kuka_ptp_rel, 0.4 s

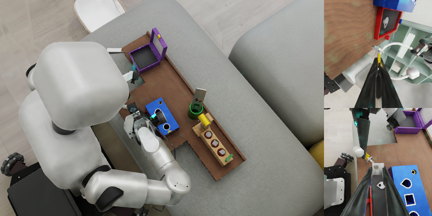R joints -67 -37 97 -26 48 -9 26, 190 28 140, 16 77 -61, 99 -12 11, 17. L joints -6 31 -15 -11 -89 17 77, 169 86 94, -11 -84 -54, 16 -55 82, 4. Camera 101 -280 1145, 16 26 -95, 85 -53 0

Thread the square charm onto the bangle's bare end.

R: PTP_REL {A1 0.26, A2 0.31, A3 0.15, A4 0.73, A5 -0.26, A6 0.13, A7 -0.30}
R: GRIP(0.0)
L: GRIP(0.0)
